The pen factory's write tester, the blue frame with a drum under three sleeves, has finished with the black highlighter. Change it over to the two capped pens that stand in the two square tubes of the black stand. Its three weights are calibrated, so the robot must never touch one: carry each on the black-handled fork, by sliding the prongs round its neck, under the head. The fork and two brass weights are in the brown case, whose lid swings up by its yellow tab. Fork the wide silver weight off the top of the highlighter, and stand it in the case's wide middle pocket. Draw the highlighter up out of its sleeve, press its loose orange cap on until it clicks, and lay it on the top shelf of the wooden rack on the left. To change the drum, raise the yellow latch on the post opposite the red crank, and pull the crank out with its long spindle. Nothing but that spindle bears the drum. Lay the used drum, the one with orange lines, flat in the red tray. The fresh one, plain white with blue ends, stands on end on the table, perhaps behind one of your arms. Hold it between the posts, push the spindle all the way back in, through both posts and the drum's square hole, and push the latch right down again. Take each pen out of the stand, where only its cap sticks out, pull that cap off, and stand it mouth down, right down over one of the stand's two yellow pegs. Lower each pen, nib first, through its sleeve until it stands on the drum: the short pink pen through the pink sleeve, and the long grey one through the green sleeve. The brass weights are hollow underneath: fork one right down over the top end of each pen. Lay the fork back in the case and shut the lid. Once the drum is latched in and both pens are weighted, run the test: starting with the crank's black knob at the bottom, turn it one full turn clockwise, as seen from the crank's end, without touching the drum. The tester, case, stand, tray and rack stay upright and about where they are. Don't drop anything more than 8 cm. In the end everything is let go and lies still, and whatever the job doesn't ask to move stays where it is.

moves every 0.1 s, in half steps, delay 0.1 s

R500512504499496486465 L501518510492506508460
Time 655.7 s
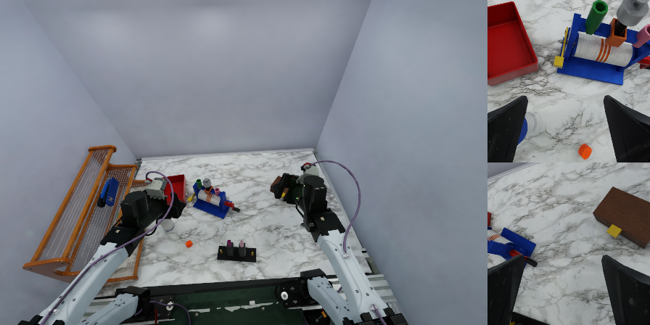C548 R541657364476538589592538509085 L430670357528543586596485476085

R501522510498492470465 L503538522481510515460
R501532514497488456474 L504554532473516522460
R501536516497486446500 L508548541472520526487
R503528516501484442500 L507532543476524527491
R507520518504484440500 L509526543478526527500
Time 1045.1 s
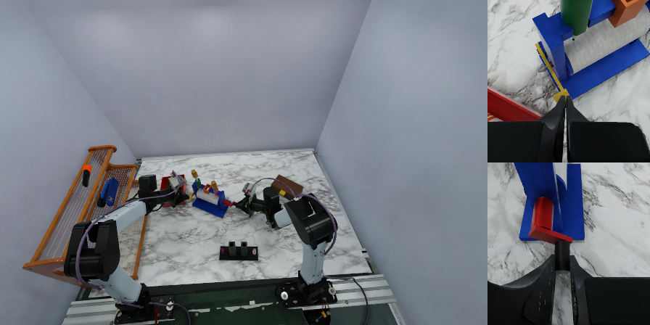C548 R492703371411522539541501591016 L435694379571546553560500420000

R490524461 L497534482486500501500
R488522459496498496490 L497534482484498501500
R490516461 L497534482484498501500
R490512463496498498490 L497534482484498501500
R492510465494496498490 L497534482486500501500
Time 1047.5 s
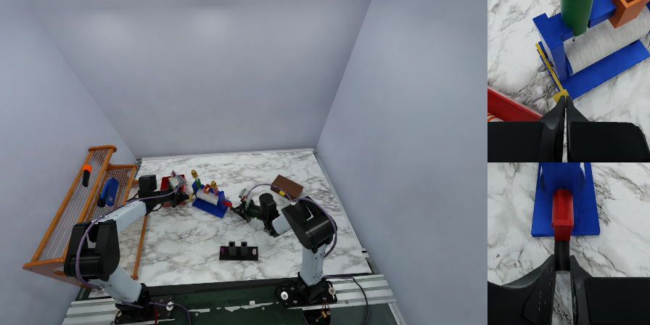C548 R489705366413525542544500590016 L435694379571546553560500420000

R493490476498494502490 L497532482484500501500
R493490476498494502490 L497534482484500501500
R499494490500498500525 L494512470484502501500
R502498504502502500525 L488490459484506499500
R500502498500498500523 L483464453486508499500
R502506492498496498500 L477438447488508497500
R513502485496494498500 L469412456494506496500
R525498477496494498500 L461376480510504495500
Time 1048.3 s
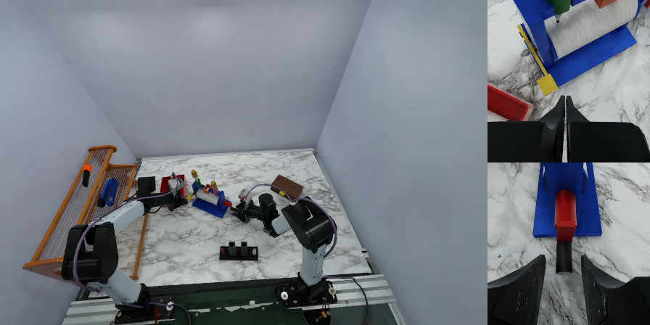C548 R488705365413525542543500590040 L433695370571553545559490420000

R536496470494492496500 L460352498522504495500
R544492463492494496500 L460348502526506496500
R553492457490494495500 L460356498524506495500
R551498451488494493500 L458360496522506497500
R543508454488494493500 L470382494520506497500
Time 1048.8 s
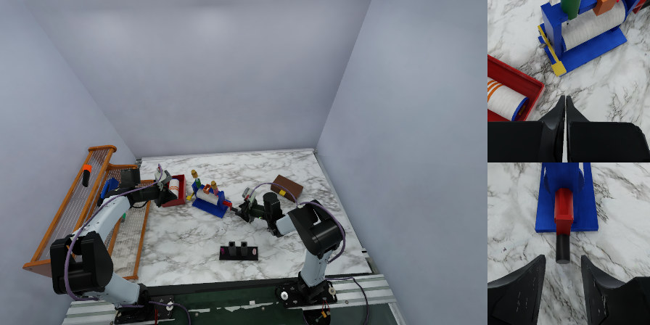C548 R493702364412525541543502590040 L425680371570552549560493420000

R541484454488494493500 L475384486520508497500
R545456457490496493500 L477386479518508495500
R542434462496498496500 L483400483518508495500
R536430470500498498500 L491412489520508495500
R527454478498498498500 L503434490518508495500
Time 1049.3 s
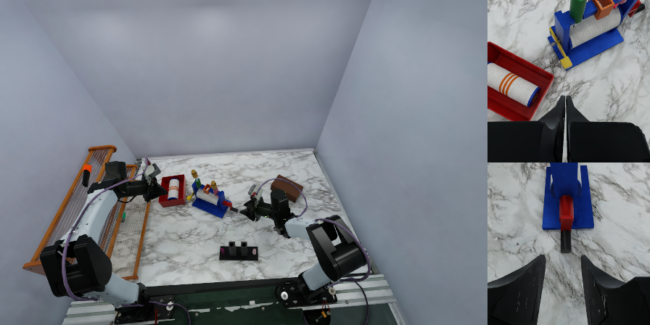C548 R499690361413524543544501590040 L419669369570551549560494420000

R521476483494496496500 L506440494518508495500
R517478487496496496500 L504438500520506497500
R515476489 L502436502522506497500
R515474489 L502436504522506497500
R513476489 L502436504522506497500
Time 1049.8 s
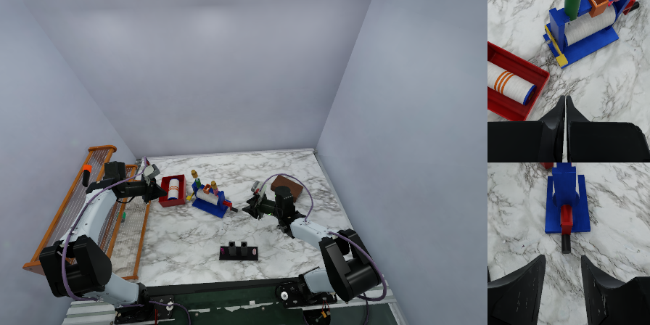C548 R501684360413524543544501590040 L419669368571552547559492420000

R513480487 L502434506524504497500
R513480487 L502434506524504497500
R513480487 L502434508524504497500
R513480487 L502434508524504497500
R511482487 L502434508524504497500
